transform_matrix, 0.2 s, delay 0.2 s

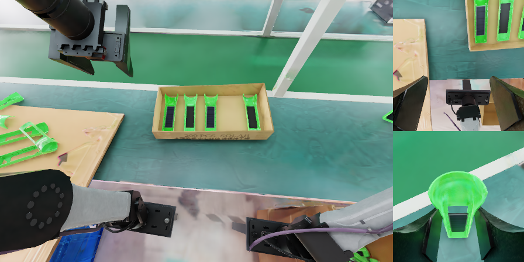R 469 -658 126, 86 -34 -37, -38 -92 -4, 43. L 277 258 312, 44 1 -90, 3 -100 0, 87. Camera 23 28 549, 46 8 -88, 13 -99 -2
right matrix: 0.328 -0.384 0.863 0.469 -0.180 -0.922 -0.342 -0.658 0.927 -0.044 -0.372 0.126; gripper: 0.043
left matrix: 0.896 0.025 0.444 0.277 0.022 -1.000 0.013 0.258 0.444 -0.002 -0.896 0.312; gripper: 0.087

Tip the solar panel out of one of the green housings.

right matrix: 0.231 -0.362 0.903 0.479 -0.096 -0.932 -0.349 -0.679 0.968 -0.006 -0.250 0.158; gripper: 0.000
